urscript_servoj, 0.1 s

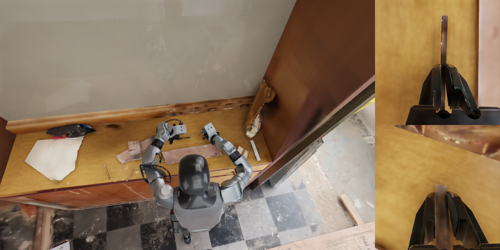R joints -50 -41 24 -3 54 47 -5, 395 -90 844, 75 39 -54, 47 -88 1, 15. L joints -90 41 -64 34 -18 31 -75, 360 70 849, 1 -42 -91, -100 -2 0, 6. Camera -130 32 1907, 48 -2 -88, -8 -100 -2
servoj([-0.8751, -0.7140, 0.4160, -0.0490, 0.9425, 0.8217, -0.0817]) # right
rq_move(208) # right
servoj([-1.5755, 0.7101, -1.1230, 0.5979, -0.3090, 0.5377, -1.3168]) # left
rq_move(237) # left

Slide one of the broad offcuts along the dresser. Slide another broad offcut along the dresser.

servoj([-0.8084, -0.7033, 0.3397, -0.2122, 1.0510, 0.9184, -0.2660]) # right
rq_move(255) # right
servoj([-1.5825, 0.7435, -1.1465, 0.6017, -0.2807, 0.3178, -1.4268]) # left
rq_move(255) # left
